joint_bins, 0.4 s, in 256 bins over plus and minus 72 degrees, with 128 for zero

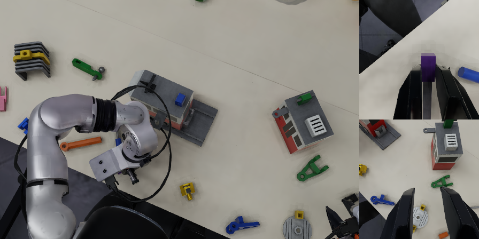R joints 9 -87 -58 -10 32 62 87, 232 -280 259, 53 49 -69, 68 -73 0, 27. L joints -85 47 -95 -2 10 -66 -75, 161 123 39, -31 24 -92, 62 78 0, 13. Camera 105 -42 946, 23 10 -97, 40 -92 0

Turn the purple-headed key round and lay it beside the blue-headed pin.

128 128 128 128 128 128 128 84 131 123 128 134 139 120 134 0
